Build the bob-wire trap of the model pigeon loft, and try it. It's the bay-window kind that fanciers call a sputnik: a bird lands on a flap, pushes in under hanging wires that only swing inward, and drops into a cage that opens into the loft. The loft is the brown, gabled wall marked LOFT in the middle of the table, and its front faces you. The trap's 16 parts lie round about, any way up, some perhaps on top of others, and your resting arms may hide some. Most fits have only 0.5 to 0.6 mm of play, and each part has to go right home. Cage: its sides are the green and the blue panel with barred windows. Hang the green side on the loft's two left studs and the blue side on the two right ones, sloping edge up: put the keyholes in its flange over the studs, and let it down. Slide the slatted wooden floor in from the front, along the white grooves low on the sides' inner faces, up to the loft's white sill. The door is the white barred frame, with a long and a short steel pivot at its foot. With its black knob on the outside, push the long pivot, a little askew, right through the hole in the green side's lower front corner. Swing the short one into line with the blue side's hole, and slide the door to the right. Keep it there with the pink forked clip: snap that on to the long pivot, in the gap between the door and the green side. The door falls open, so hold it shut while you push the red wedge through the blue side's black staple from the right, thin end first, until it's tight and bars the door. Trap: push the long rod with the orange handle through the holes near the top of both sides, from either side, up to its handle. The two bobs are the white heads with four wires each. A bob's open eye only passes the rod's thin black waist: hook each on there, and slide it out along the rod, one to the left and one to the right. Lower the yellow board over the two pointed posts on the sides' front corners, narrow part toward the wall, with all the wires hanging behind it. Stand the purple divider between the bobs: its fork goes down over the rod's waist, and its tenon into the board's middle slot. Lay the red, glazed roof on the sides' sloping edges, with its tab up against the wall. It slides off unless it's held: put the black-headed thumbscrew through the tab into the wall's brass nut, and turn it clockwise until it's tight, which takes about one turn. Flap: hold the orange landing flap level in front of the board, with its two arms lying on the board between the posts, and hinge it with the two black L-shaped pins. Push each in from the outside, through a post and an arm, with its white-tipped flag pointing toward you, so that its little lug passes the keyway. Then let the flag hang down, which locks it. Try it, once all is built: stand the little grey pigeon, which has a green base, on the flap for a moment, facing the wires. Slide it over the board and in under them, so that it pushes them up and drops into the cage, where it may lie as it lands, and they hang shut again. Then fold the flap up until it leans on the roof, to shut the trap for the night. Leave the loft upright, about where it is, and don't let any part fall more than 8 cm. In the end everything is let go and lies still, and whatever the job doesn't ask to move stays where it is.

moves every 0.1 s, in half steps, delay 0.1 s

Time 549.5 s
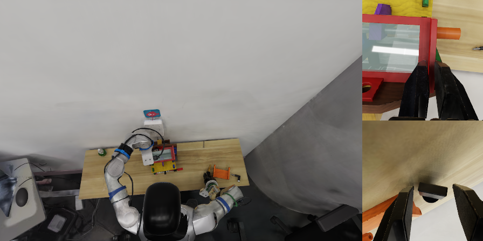C564 R544796304492574567416459535038e558721270 L461744319502600493401501484006e436694290

R503498504
R501498503
hold
hold
R501498503503500499482
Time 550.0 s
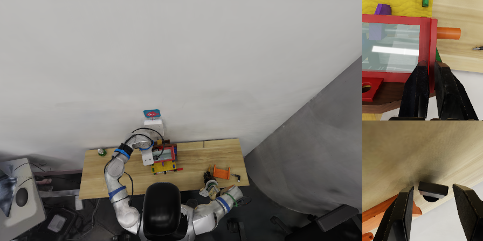C564 R544796305492573567416459535038e558721270 L461744319502600493401501484006e436694290

R501498503503500499482
R499498502503500499490
R498500499500500500494
R498500499500500500494
